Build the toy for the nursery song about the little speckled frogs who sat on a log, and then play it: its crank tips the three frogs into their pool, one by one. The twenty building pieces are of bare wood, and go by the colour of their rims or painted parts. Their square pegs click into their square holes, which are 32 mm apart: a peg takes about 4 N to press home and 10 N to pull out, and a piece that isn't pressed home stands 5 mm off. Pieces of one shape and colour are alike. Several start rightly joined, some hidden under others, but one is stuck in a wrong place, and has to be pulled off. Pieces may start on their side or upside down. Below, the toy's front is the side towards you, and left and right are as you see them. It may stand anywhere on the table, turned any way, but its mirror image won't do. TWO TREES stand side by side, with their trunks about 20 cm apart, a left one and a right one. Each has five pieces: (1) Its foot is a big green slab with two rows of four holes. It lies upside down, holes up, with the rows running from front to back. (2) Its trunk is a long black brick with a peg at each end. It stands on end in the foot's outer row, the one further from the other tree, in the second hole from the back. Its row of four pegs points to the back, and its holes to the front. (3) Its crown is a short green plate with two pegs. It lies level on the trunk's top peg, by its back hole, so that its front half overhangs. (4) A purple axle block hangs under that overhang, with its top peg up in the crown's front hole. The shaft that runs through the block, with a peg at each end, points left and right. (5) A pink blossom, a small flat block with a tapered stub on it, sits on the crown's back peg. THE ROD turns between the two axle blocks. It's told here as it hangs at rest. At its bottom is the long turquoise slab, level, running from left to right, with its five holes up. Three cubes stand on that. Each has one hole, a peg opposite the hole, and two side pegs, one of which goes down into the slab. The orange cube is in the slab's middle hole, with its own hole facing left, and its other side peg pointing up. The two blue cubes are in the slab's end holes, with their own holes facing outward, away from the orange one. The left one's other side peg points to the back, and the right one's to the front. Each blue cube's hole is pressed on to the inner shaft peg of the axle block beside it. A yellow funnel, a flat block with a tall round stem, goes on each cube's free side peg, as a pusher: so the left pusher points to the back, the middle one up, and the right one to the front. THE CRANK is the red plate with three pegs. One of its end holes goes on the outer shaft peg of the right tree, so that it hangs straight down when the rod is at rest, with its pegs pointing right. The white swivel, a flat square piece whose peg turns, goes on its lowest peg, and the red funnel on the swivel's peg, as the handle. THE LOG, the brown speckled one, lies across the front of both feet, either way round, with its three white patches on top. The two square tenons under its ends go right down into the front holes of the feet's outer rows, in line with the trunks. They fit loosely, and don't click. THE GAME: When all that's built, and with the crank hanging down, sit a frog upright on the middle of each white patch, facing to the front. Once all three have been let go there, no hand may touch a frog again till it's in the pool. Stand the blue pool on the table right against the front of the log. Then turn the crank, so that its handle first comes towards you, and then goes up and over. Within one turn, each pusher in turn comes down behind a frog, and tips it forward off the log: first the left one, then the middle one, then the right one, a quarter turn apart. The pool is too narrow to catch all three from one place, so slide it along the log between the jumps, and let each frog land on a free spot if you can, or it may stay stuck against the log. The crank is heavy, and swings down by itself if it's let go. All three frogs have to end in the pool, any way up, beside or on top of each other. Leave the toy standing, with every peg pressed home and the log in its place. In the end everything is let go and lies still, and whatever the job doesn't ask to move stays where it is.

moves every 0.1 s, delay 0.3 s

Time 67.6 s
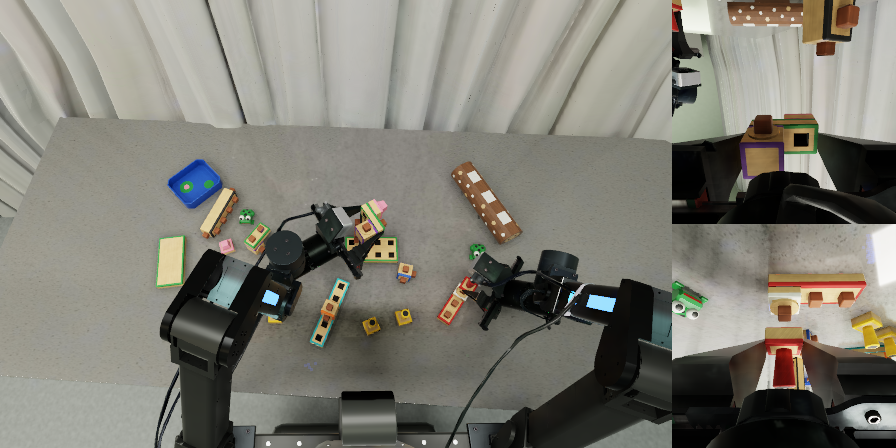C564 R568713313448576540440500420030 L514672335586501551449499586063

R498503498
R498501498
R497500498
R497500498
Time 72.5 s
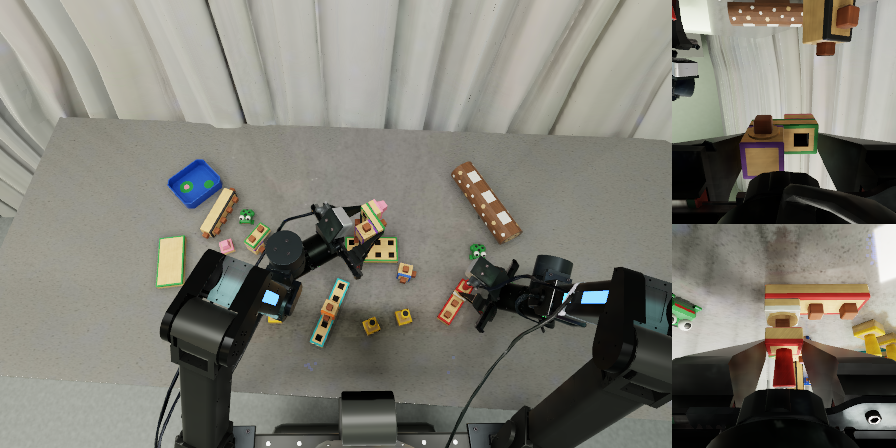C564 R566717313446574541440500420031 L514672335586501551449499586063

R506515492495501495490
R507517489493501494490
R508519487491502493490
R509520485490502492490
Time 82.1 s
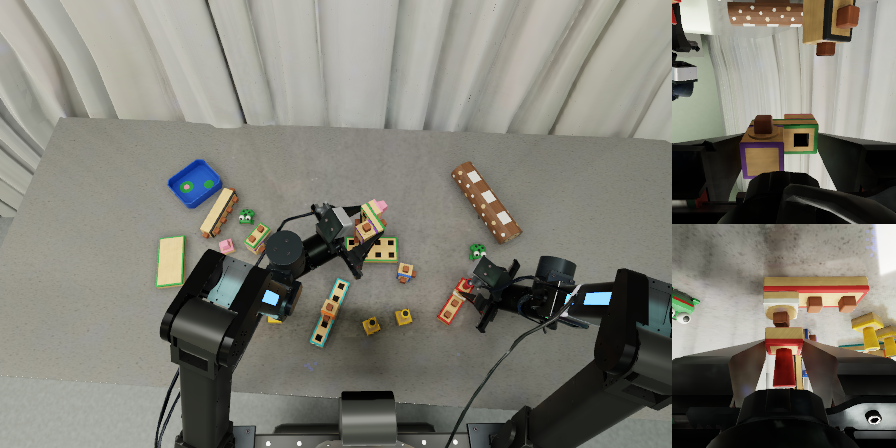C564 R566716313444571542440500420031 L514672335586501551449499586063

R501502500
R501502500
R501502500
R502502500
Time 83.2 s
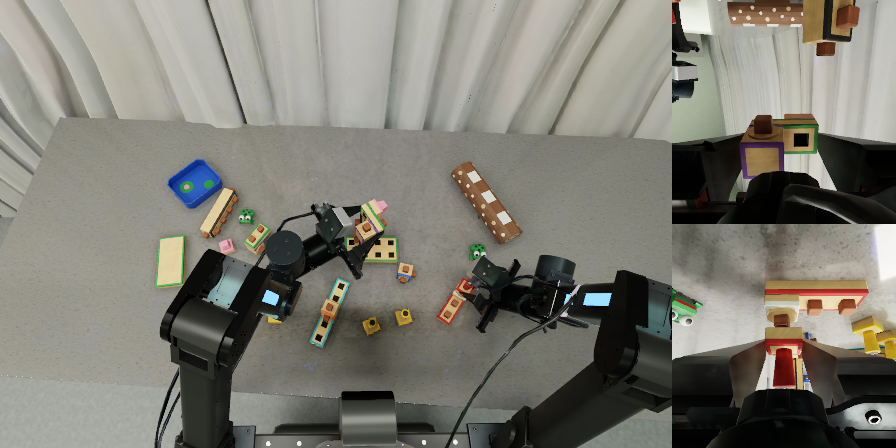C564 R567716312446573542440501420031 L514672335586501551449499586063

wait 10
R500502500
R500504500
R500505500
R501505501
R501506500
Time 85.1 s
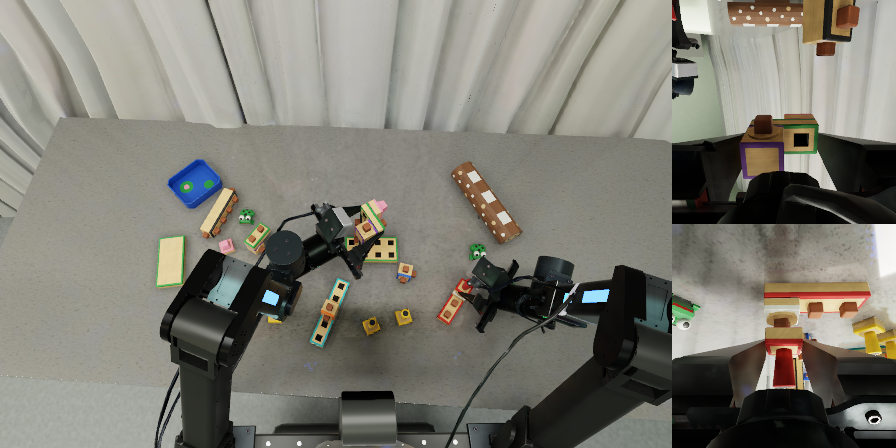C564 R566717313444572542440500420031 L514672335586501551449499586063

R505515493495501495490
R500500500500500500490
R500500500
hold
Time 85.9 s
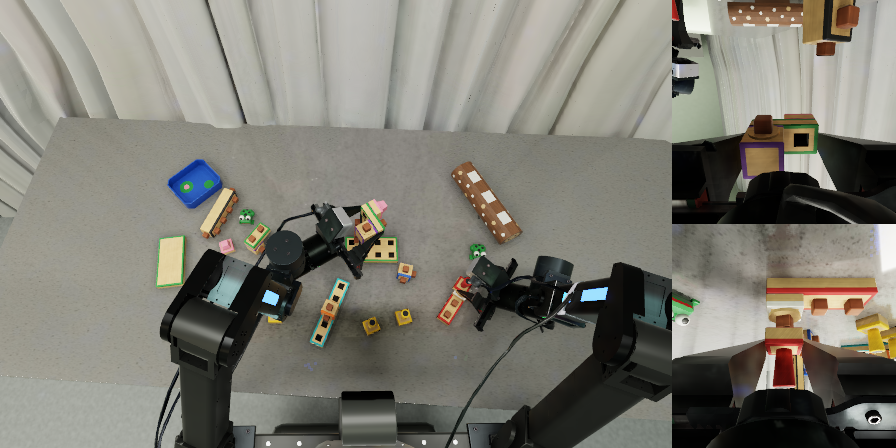C564 R565717314443569544440500420031 L514672335586501551449499586063

R500497500
hold
hold
hold
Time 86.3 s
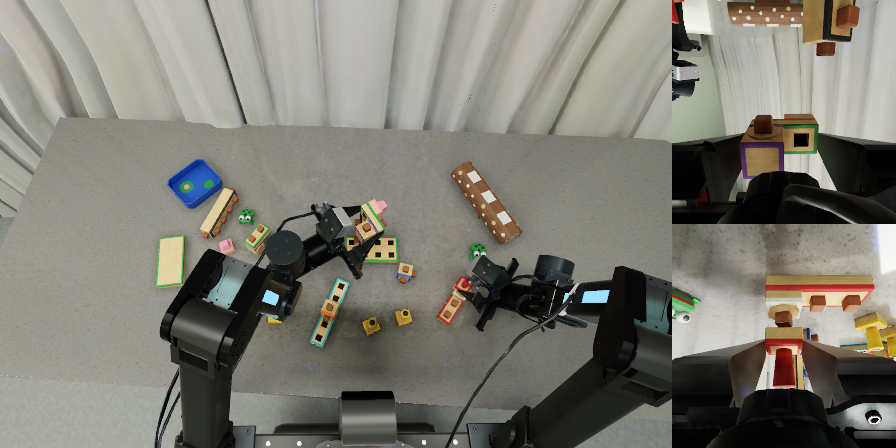C564 R566716314443570543440500420031 L514672335586501551449499586063

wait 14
R501501498
R503501497500500499490
R504502496499501498490
R505502496498501497490
R504502497
R503501498
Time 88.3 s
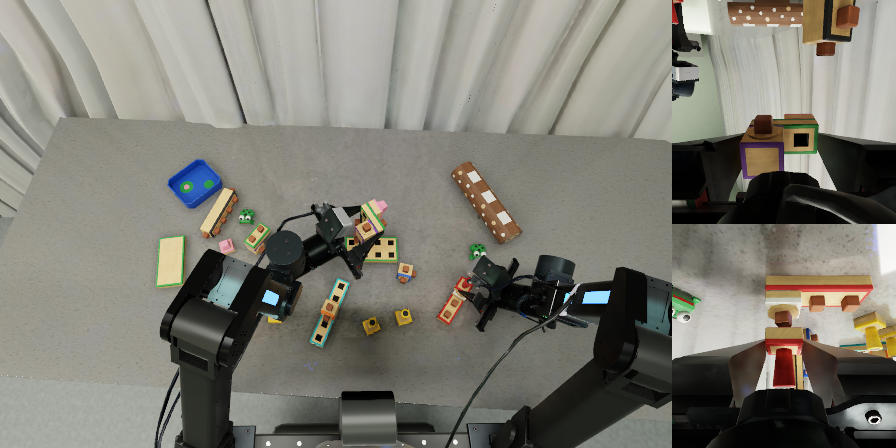C564 R566716313444571543440501420031 L514672335586501551449499586063

R502500499
hold
hold
hold
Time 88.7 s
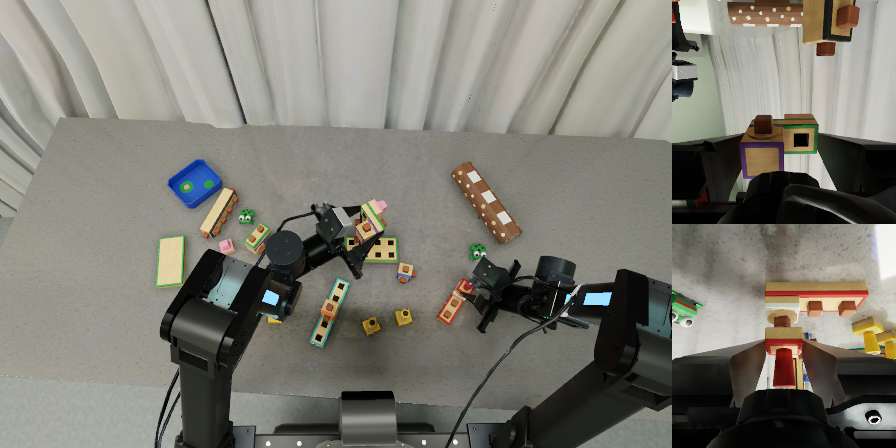C564 R567716312445573542439500420031 L514672335586501551449499586063

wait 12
R500500501
R500501501
R500502500
R500504500
R500506501
R501507500
R501507500
R502509497498501498490
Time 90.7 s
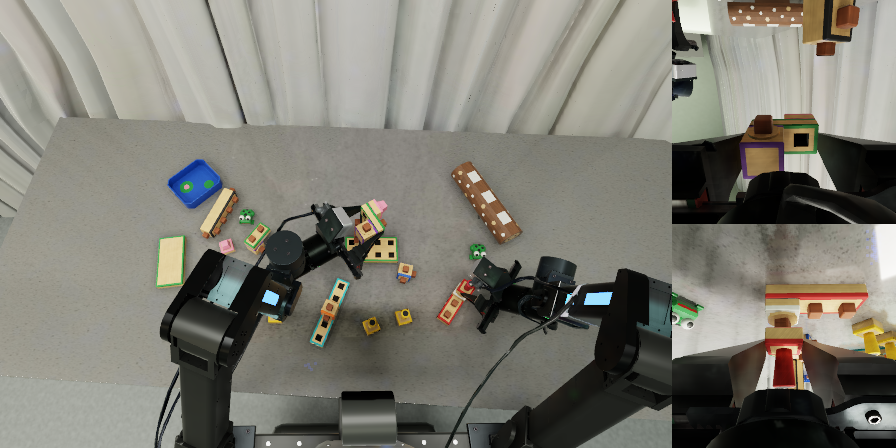C564 R567717312446573542439500421031 L514672335586501551449499586063

R503511495496501496490
R503510495496501496490
R503512495496500496490
R503515495496500496490
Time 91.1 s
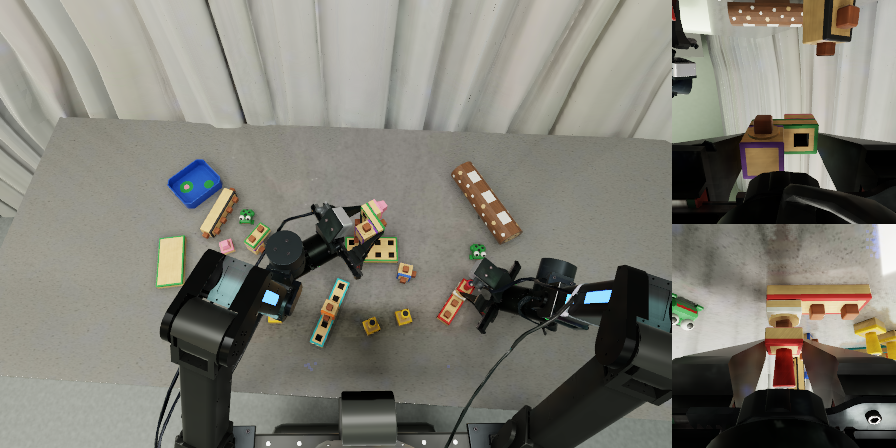C564 R567717313444571543439500421031 L514672335586501551449499586063

R500500500500500500490
R500500500500500500490
R499502499
R499501499
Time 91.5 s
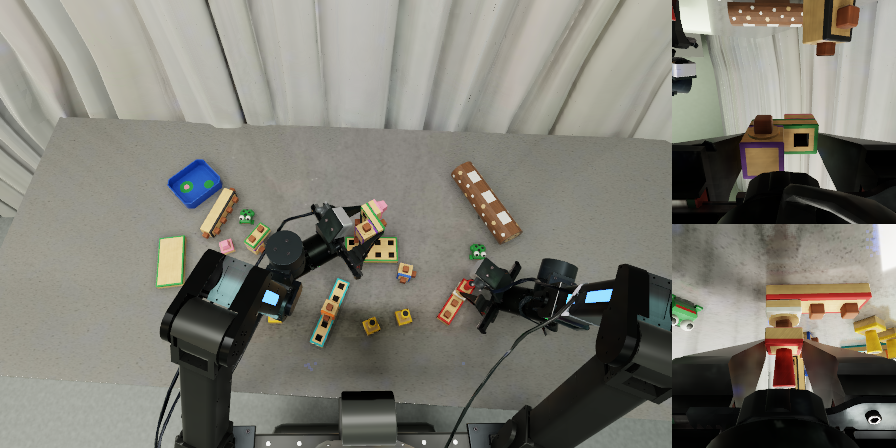C564 R567717313443570543439499421031 L514672335586501551449499586063

R499501499
R499500499
R499498499
R499496499
R499495500
R499496501
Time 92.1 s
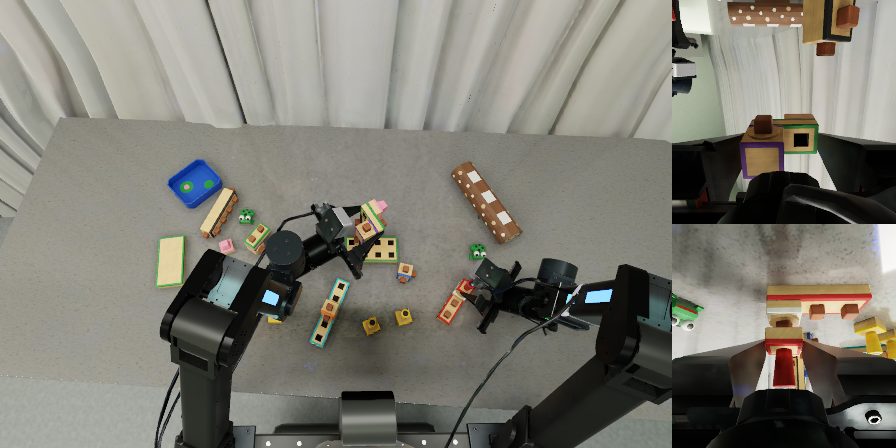C564 R567717313443570543439500421031 L514672335586501551449499586063

R499498501
hold
hold
hold
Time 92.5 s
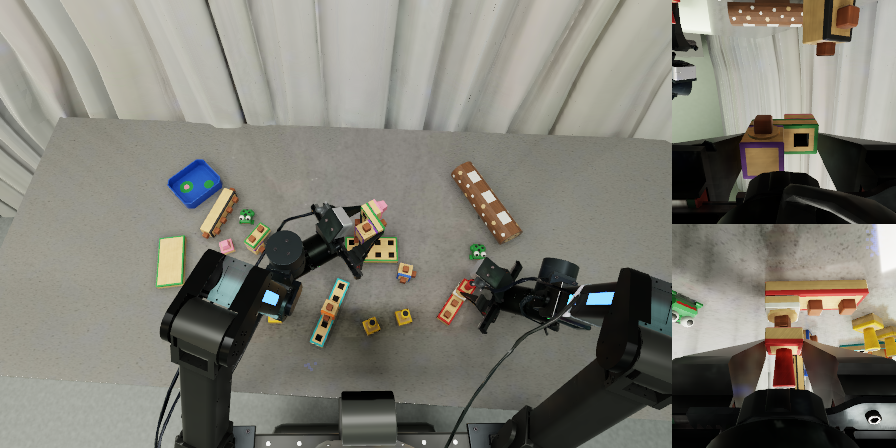C564 R567716312443570543439499421031 L514672335586501551449499586063

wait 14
R499501500499500499490
R499501500499500497490
R499502500498500495490
R500503500498501495490
R501503499498501496490
R502502499
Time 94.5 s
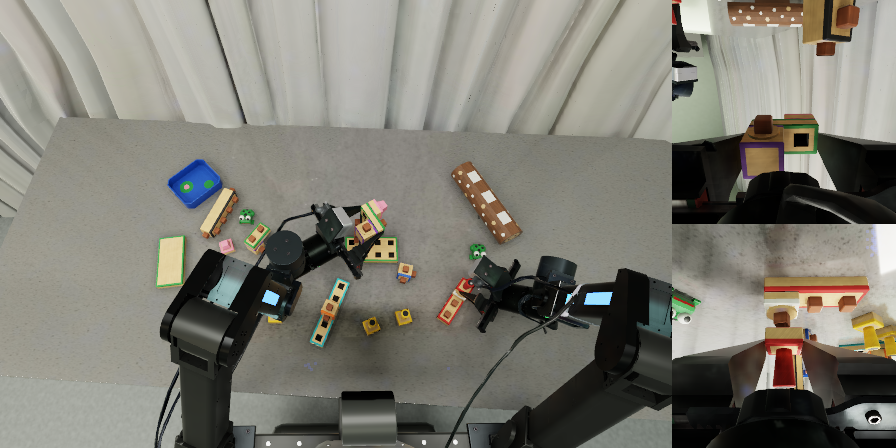C564 R566715313444571542440500420031 L514672335586501551449499586063

R502502499
R501502499
R501502499
R502502500
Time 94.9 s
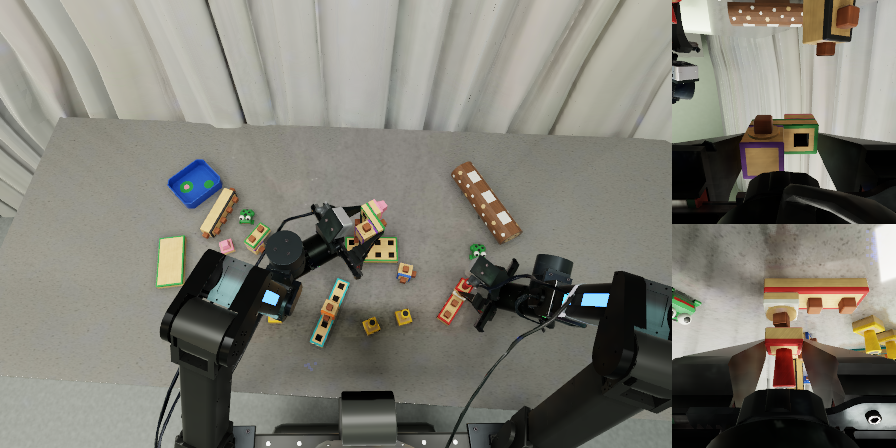C564 R566716313447574541439501420031 L514672335586501551449499586063

R502501500
R502501500
R502502500
R502502500
R502502500
R502502500
R502502500
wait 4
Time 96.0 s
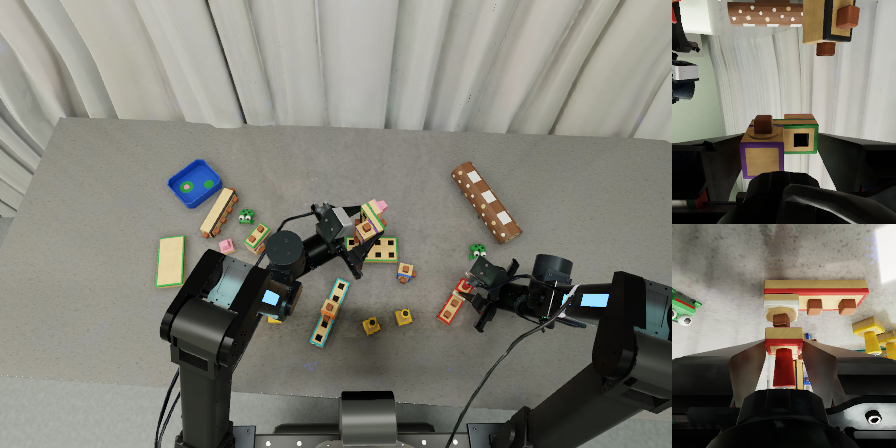C564 R566716313447574541439501421031 L514672335586501551449499586063

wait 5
R500501500
R500504500
R500506500
R501506500
R502507499
R503509496497501498490
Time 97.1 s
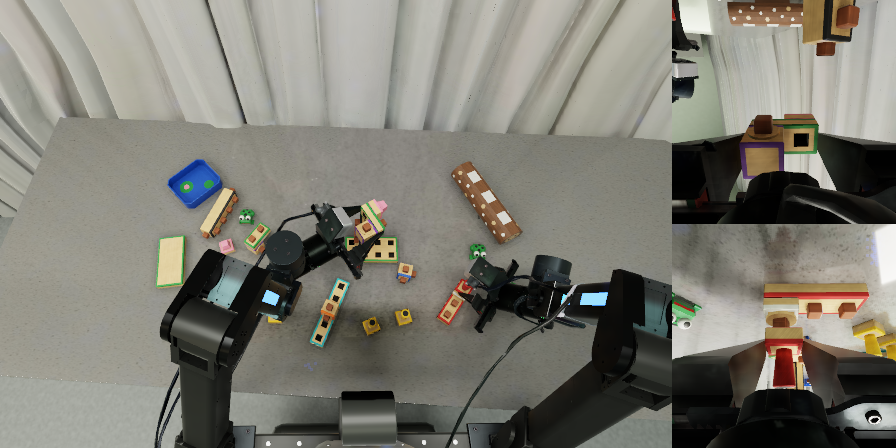C564 R566717313447574541439501421031 L514672335586501551449499586063

R504511493495501496490
R504511492495501496490
R505513492495501496490
R505515492495502496490
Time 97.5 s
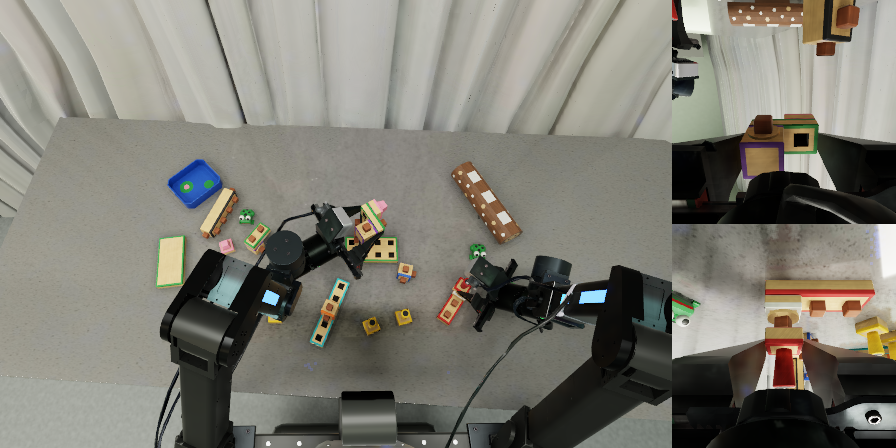C564 R565717314445572543439501420031 L514672335586501551449499586063

R505515492495501495490
R500500500500500500490
R500500500500500500490
hold
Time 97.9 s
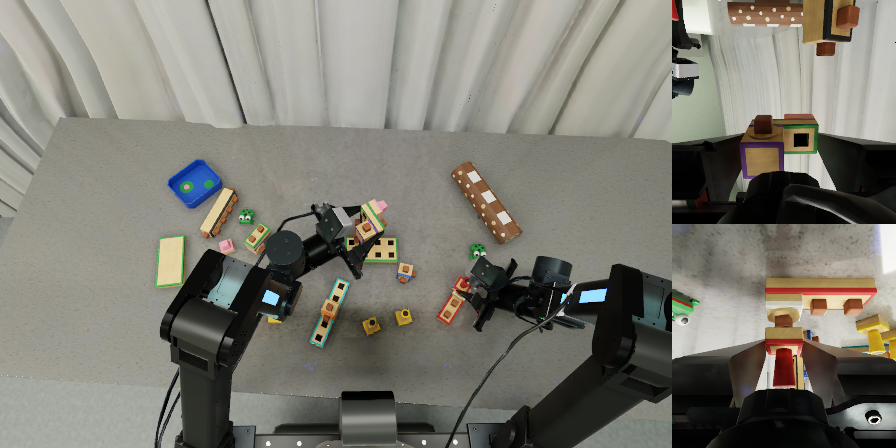C564 R565717314443570544440501420031 L514672335586501551449499586063

R500502499
R500498498
R500495498
R500495499
R500497499
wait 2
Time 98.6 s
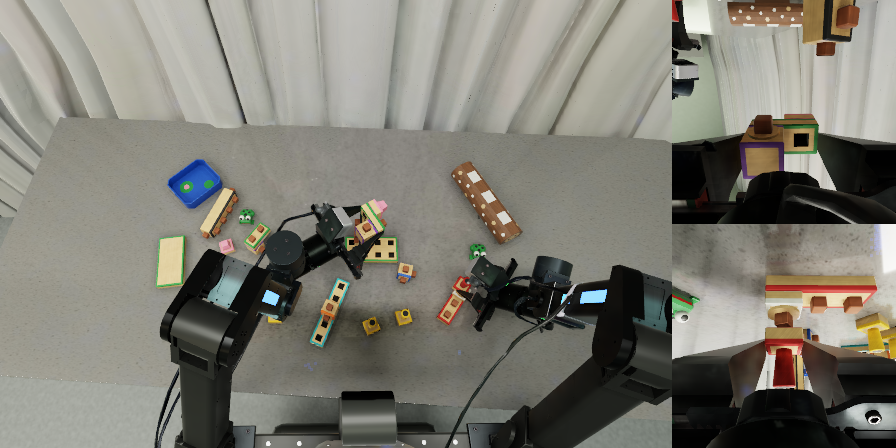C564 R565716314444570544440501420031 L514672335586501551449499586063

hold
hold
hold
hold
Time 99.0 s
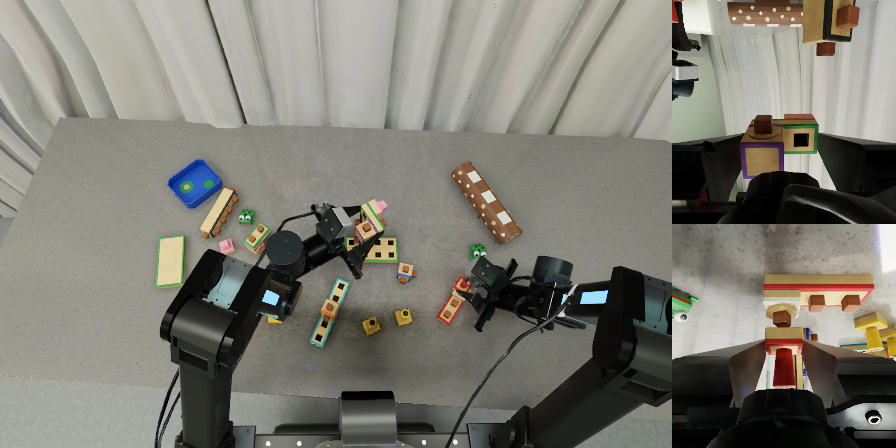C564 R565716314443570544440501420031 L514672335586501551449499586063

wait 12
R501501498499500499490
R503501497498501498490
R504502495497501497490
R504502494497501497490
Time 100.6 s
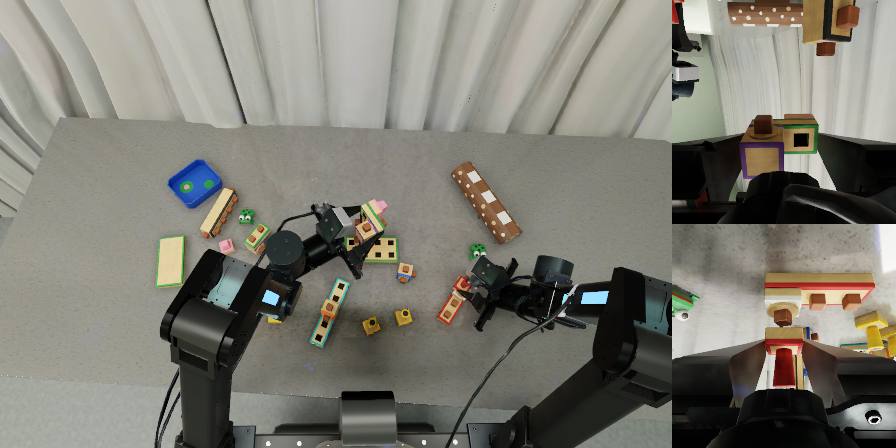C564 R565716314444570544440501420031 L514672335586501551449499586063

R502502495497501498490
R501502498
R500501499
hold
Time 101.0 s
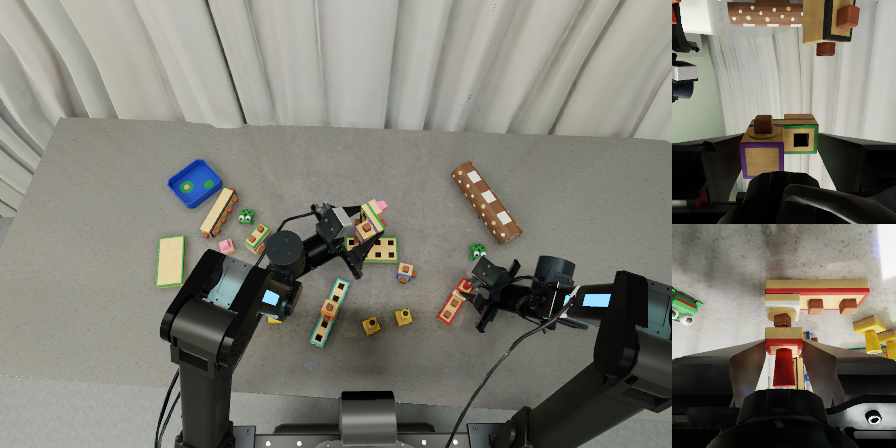C564 R567716312446573542439501421031 L514672335586501551449499586063

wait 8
R500501500
R500502500
R500505500
R500506500
R500507499
R500507499
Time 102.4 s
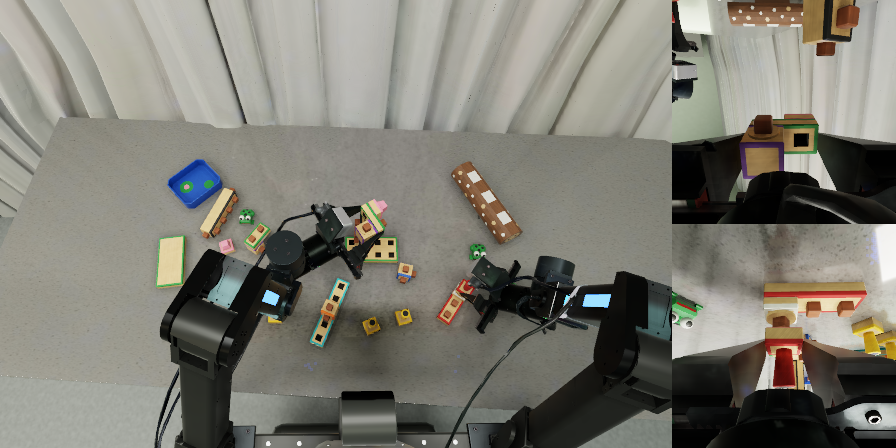C564 R567716312447574542439500421031 L514672335586501551449499586063

R502509496498500498490
R503511493496501496490
R504511493495501496490
R504513493496501496490
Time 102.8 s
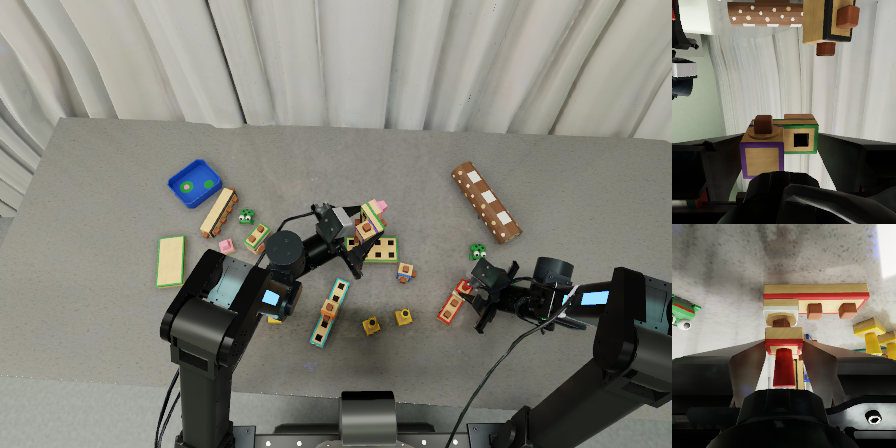C564 R566717313445572543439501421031 L514672335586501551449499586063

R504515493495501496490
R505515492495501495490
R506515491494501495490
R500500500500500500490
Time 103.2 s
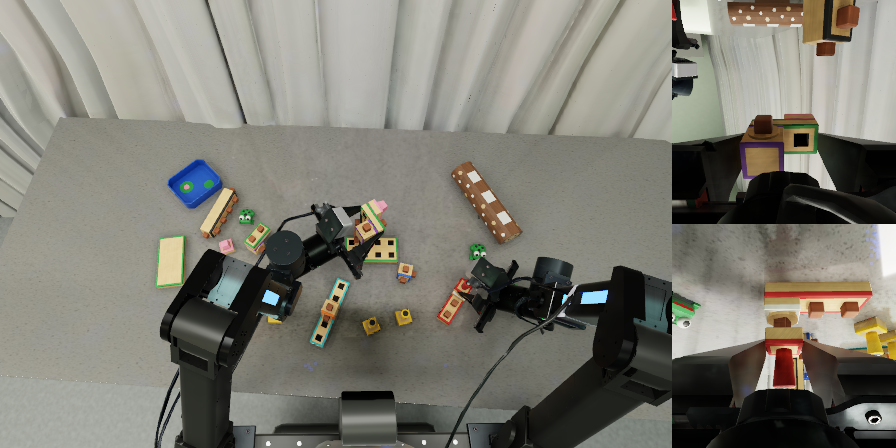C564 R566717313445571543439501421031 L514672335586501551449499586063

hold
hold
R500502499
R500498499
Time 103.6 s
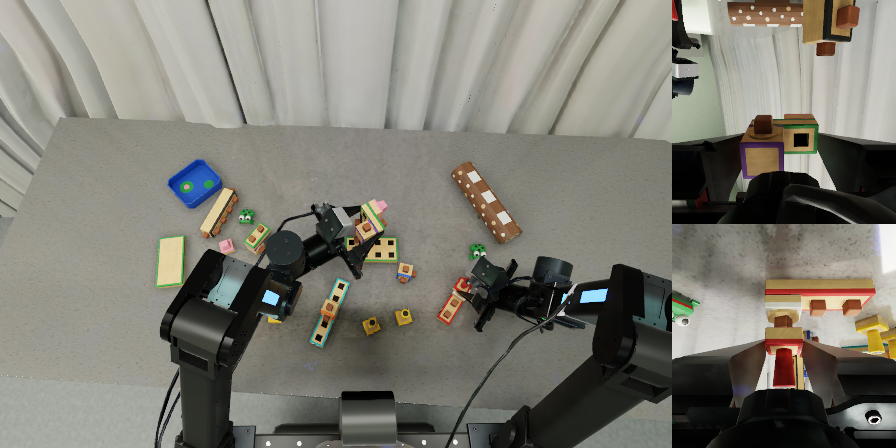C564 R565717314444570544439501420031 L514672335586501551449499586063

R500495499
R500495499
R500498499
hold
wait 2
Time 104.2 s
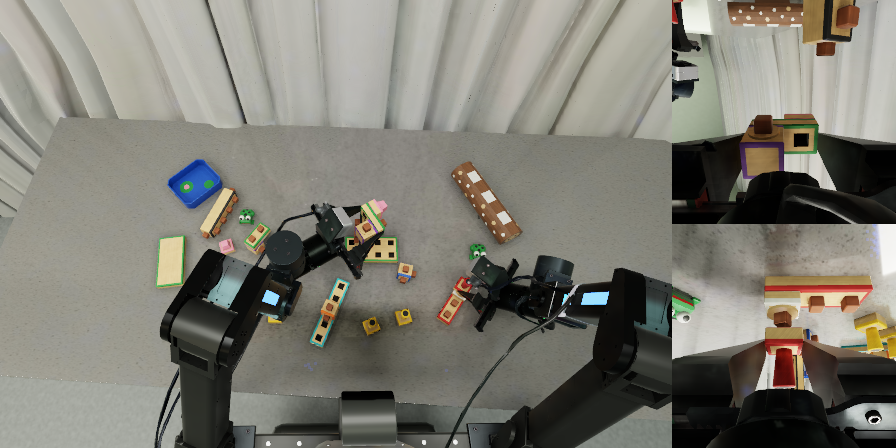C564 R565716313444571543439501421031 L514672335586501551449499586063

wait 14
R502501500499500499490
R504501499498500498490
R504502499498500498490
R503502499
R502502499
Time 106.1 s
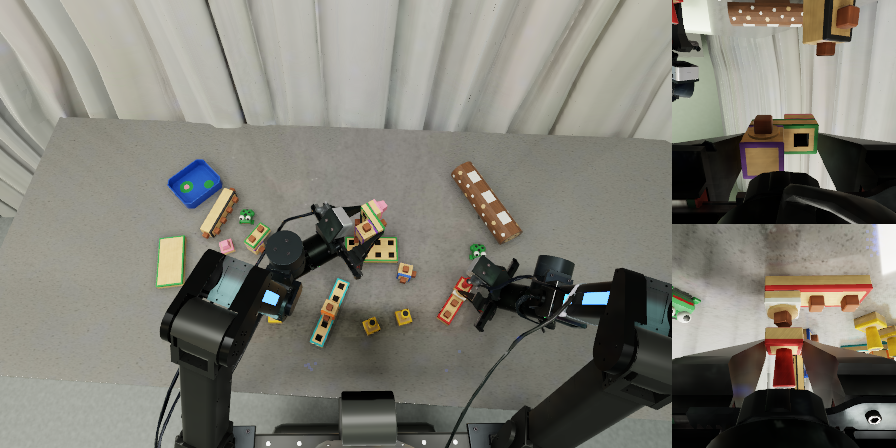C564 R566715313444571543439500421031 L514672335586501551449499586063

R502502499
R502502499
R502502499
R502502499
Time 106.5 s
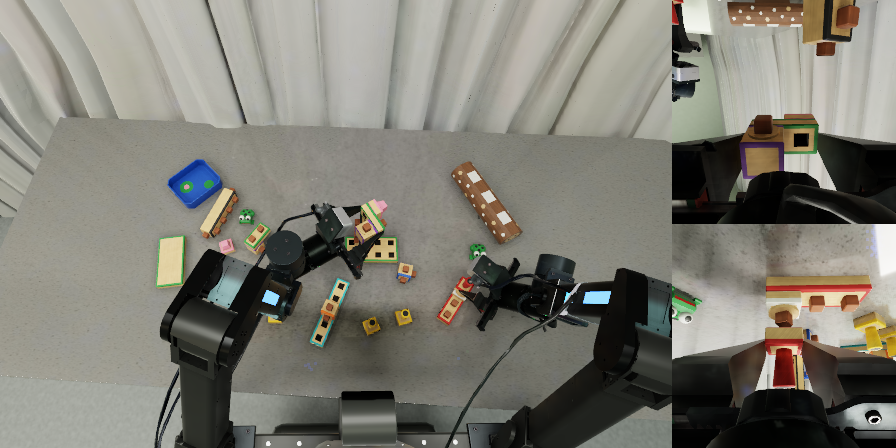C564 R566715313444572542440500420031 L514672335586501551449499586063

R502502499
R501502500
R501502499
R501502499
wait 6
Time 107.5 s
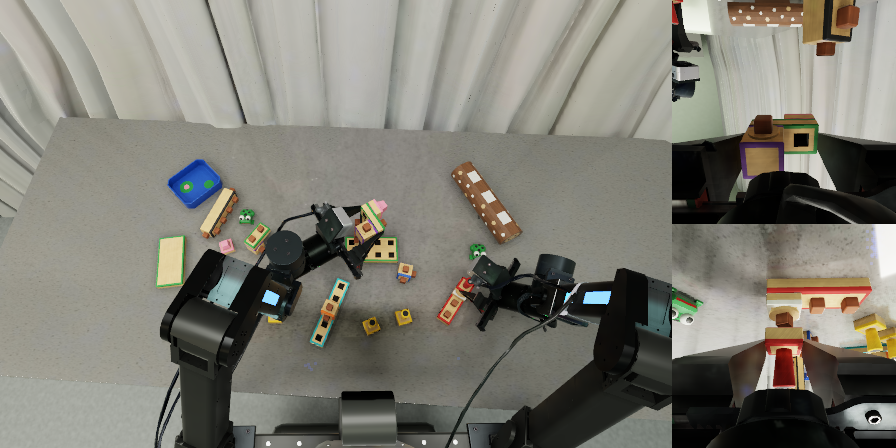C564 R566716313445572542439500420031 L514672335586501551449499586063

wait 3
R500501500
R500502500
R500504500
R500505501
R501506501
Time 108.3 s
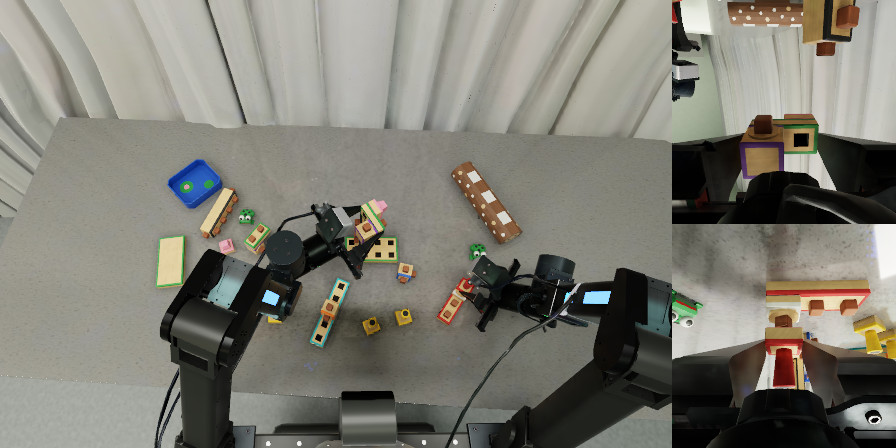C564 R567716313445573541439500421031 L514672335586501551449499586063

R502507500499500498490
R503509496497501497490
R504511494496501495490
R504513493495501495490
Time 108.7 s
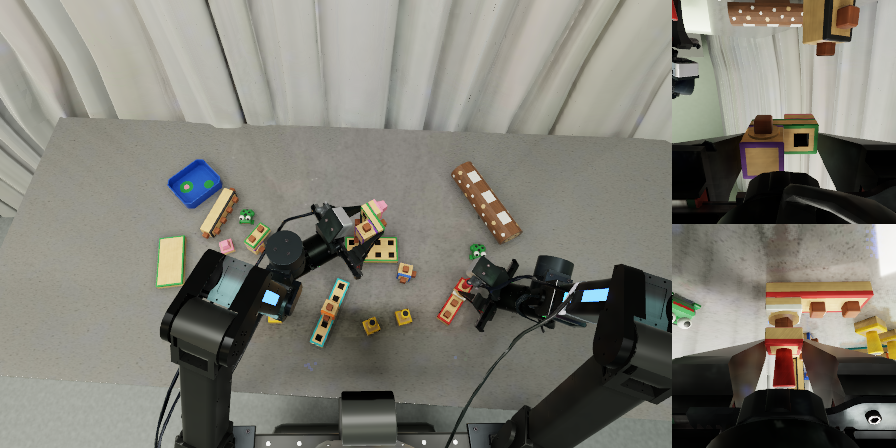C564 R566717313444571542440500420031 L514672335586501551449499586063

R505515494495501495490
R505515493495502495490
R500500500500500500490
R500500500500500500490
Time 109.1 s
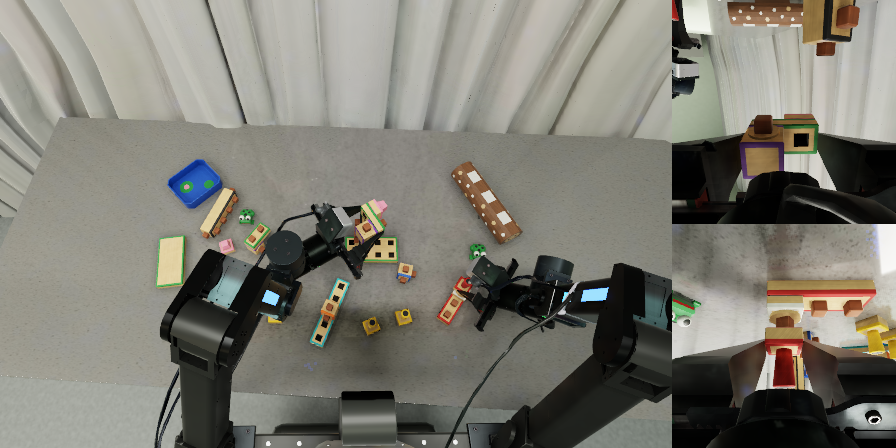C564 R566717314443570543440500420031 L514672335586501551449499586063

hold
hold
R500498499
R500495499
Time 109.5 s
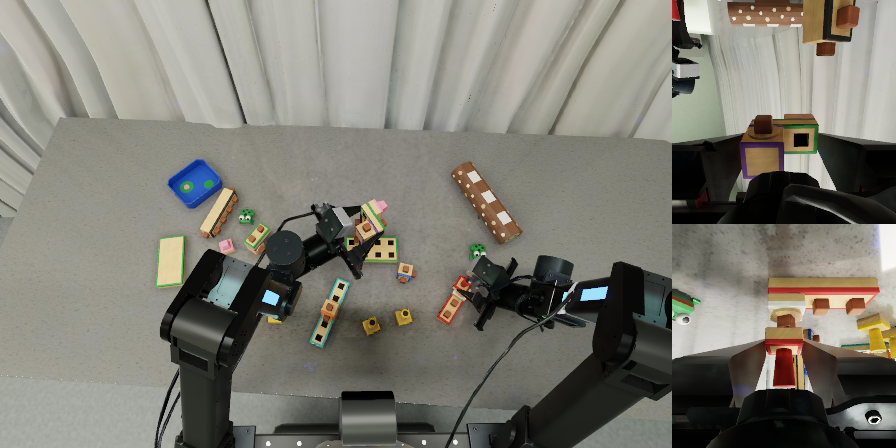C564 R565717314442569544440501420031 L514672335586501551449499586063

R500495499
R500496500
R500498501
R500498501
R500498502
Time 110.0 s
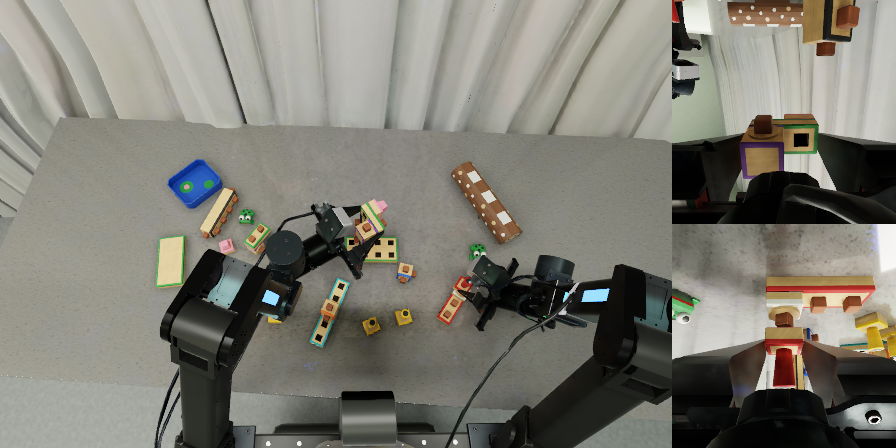C564 R566716314443570543440500420031 L514672335586501551449499586063

R500498502
R500498502
R500498501
R500498501
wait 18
R501500499499500499490
R503501497
R505502496498501498490
R507502495498501497490
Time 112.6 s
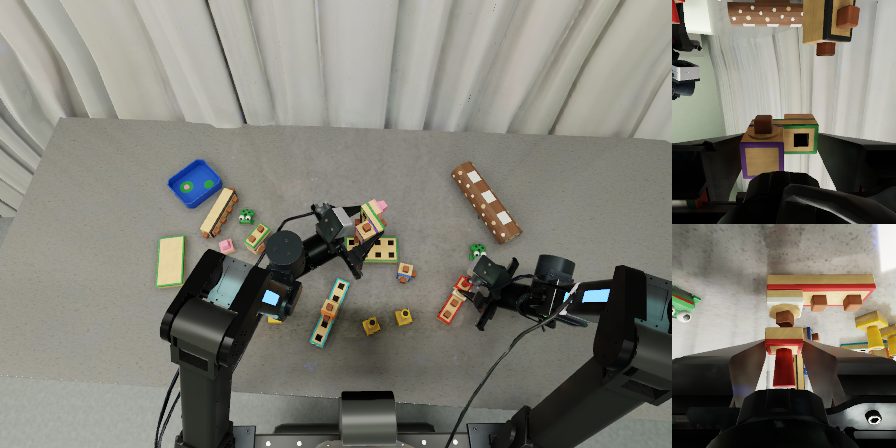C564 R566716314443570543440500420031 L514672335586501551449499586063

R506502496498501497490
R504503497498501497490
R503503498
R502503499
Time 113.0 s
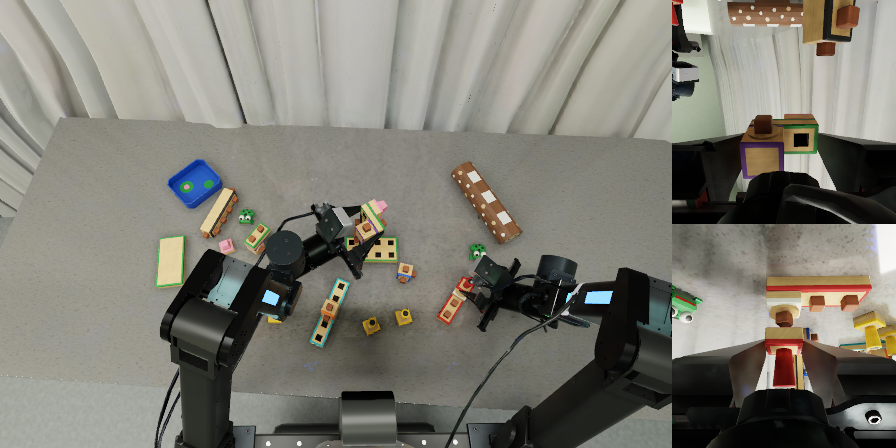C564 R567715313443571542440500420031 L514672335586501551449499586063

R501502499
R501502499
R502502499
R502503498
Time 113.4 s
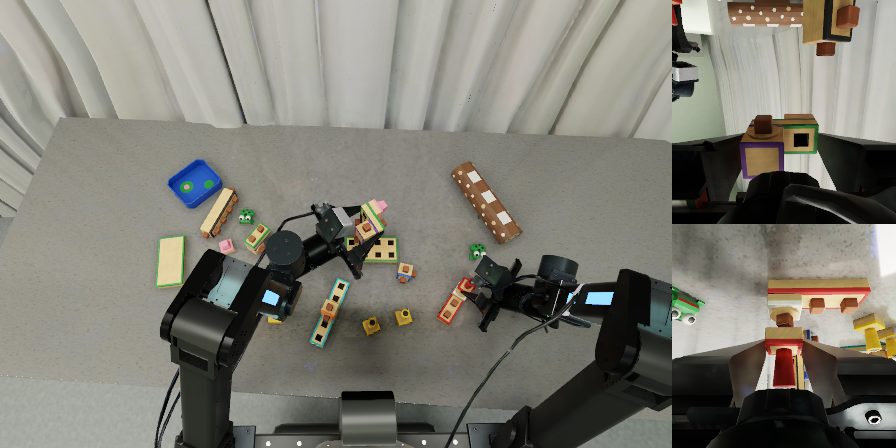C564 R567715313444572542440500420031 L514672335586501551449499586063

R502503498
R502502499
R502503499
R502503499
R502502499
R502502499
R502503499
R502503499
R502502499
R502503499
R502503499
R502502499
R502502499
R502503499
R502503499
R502502499
R502502499
R502503498
R502503498
R502503498
R502503499
R502504499
R502505499
R502507499
R502508499
R503509498
R503509498
R504509496497501497490
R505511494495501496490
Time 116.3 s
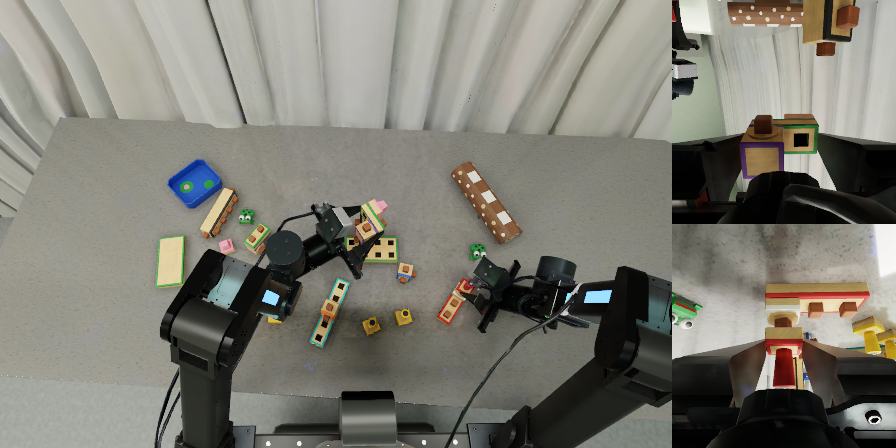C564 R567717313444572542440500420031 L514672335586501551449499586063

R505513494495501496490
R505515494496501496490
R506515493496501495490
R507515492495502494490
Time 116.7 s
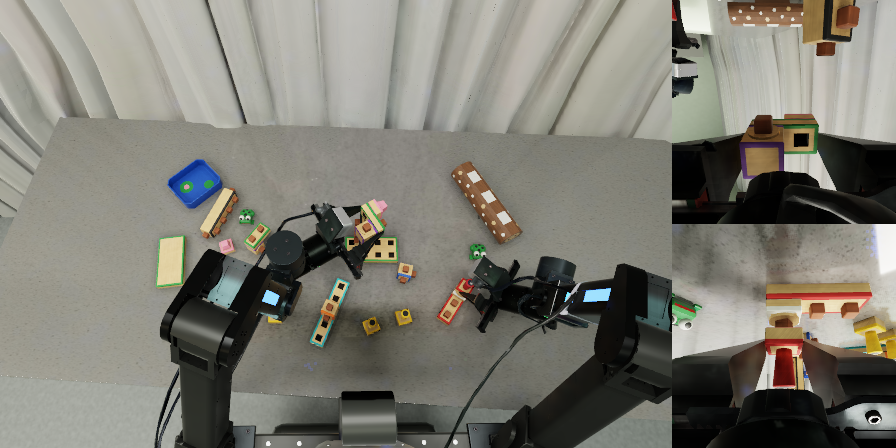C564 R567717313443571542440499420031 L514672335586501551449499586063

R508517490493502492490
R508519488492502492490
R509521487491502491490
R510522485490503490490
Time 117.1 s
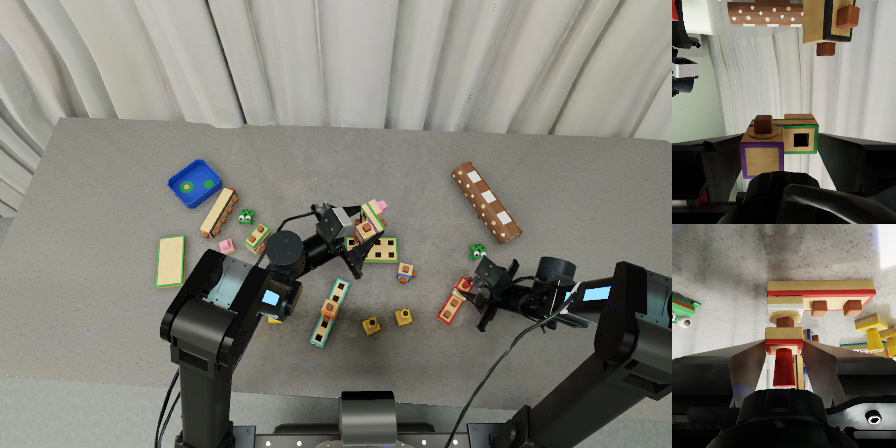C564 R566717314442569543440500420031 L514672335586501551449499586063

R500500500500500500490
hold
R500502498
R500502498
R500499499
R500495499
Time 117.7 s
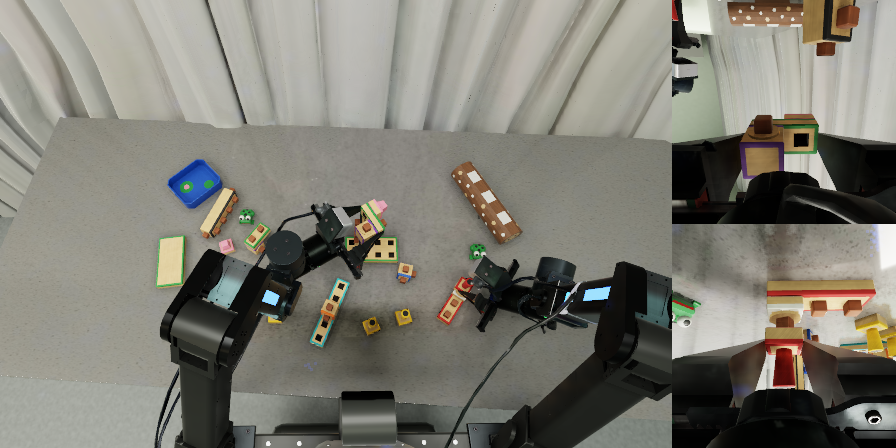C564 R566717314442568544440500420031 L514672335586501551449499586063

R500496499
hold
hold
hold
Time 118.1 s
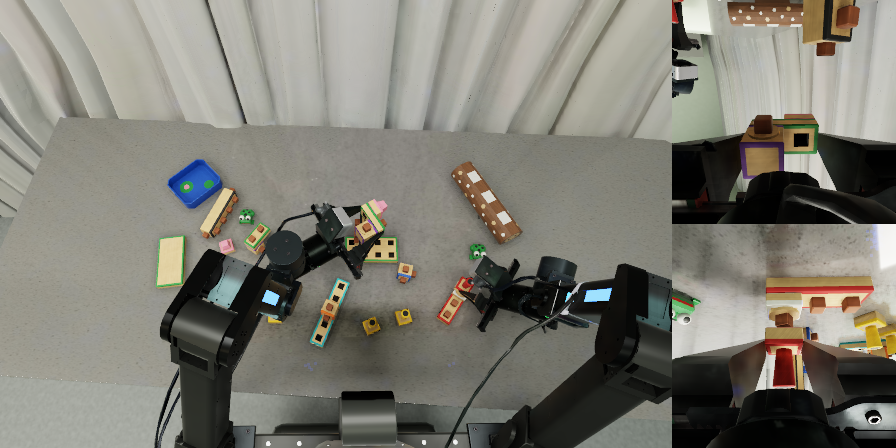C564 R566716314442569543440499420031 L514672335586501551449499586063

hold
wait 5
R500501499499501498490
R499501498498501497490
R499501499498501496490
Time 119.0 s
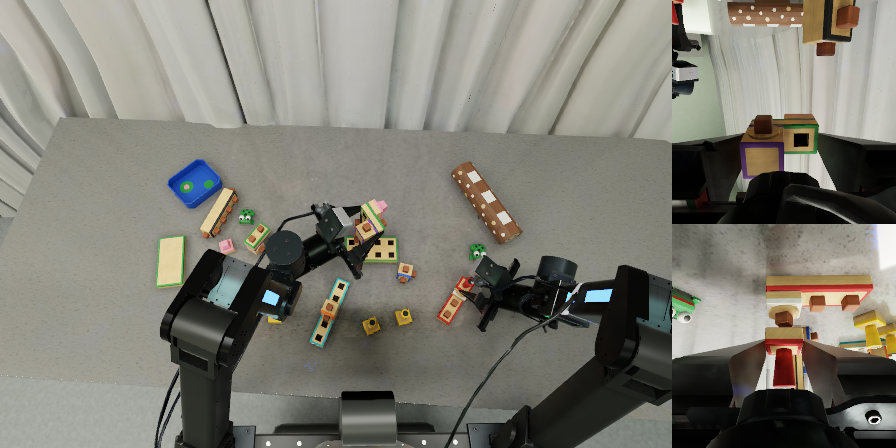C564 R566716313442569543440499420031 L514672335586501551449499586063

R500501499498501496490
hold
hold
hold
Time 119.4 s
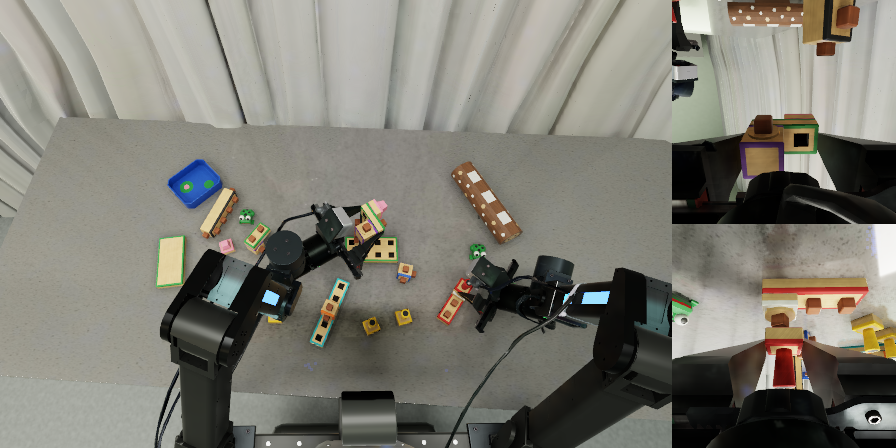C564 R566716313445572542440500420031 L514672335586501551449499586063

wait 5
R500501500
R500502500
R500504500
R500506501
R500507500
R501507500
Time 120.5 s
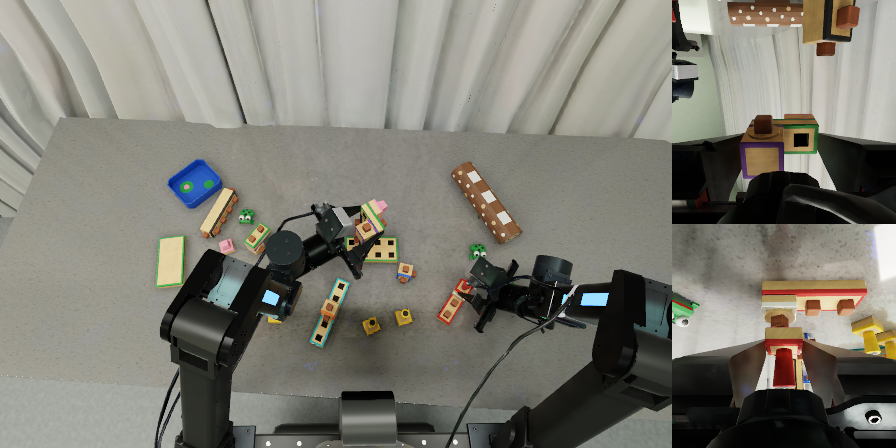C564 R566716312446573541439500421031 L514672335586501551449499586063

R503509497498501498490
R504511493496501497490
R504513493495501496490
R505515493496501496490
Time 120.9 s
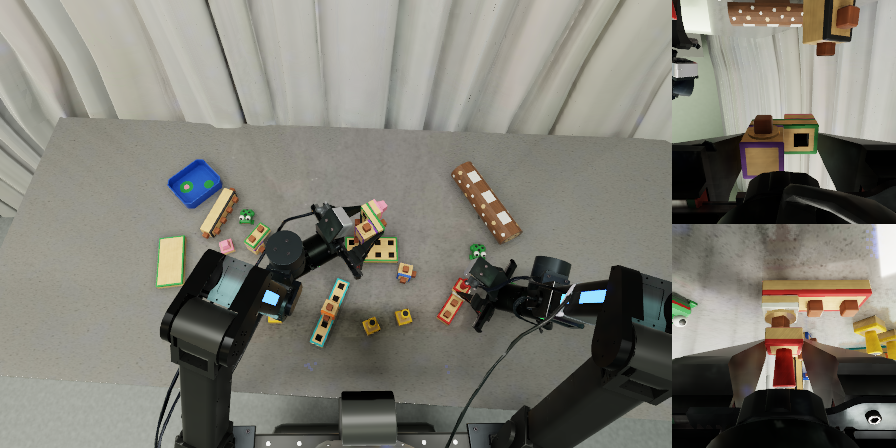C564 R565717313444571543440501420031 L514672335586501551449499586063

R505515493495501496490
R506515492494502495490
R500500500500500500490
hold
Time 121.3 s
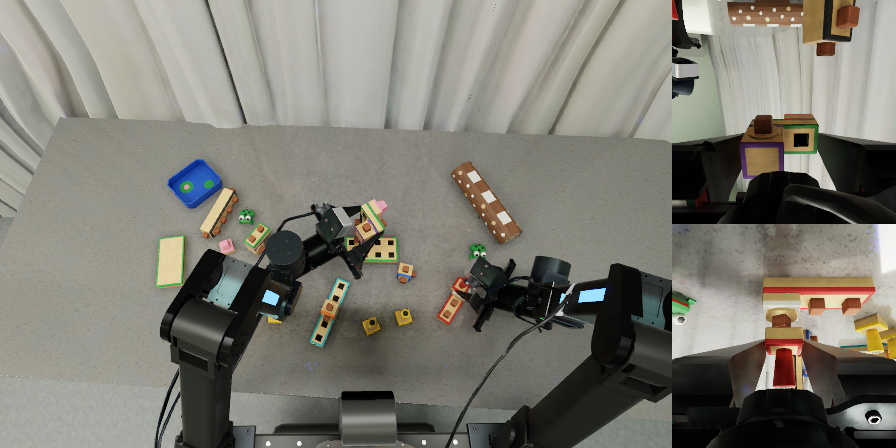C564 R565717314443570543440501420031 L514672335586501551449499586063

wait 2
R500498499
R500495499
R500495499
R500497500
hold
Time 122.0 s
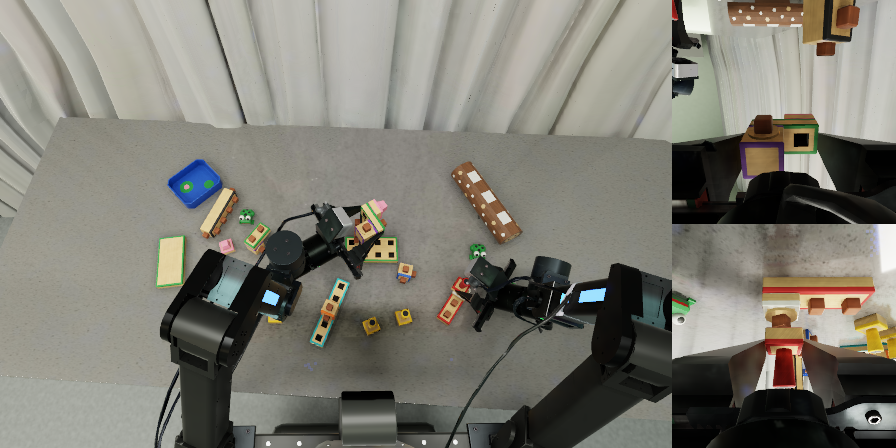C564 R565716313443570543440500420031 L514672335586501551449499586063

hold
R500499501
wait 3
R503496499
R506493498500500499490
R509490496499500499490
R511489494498500498490
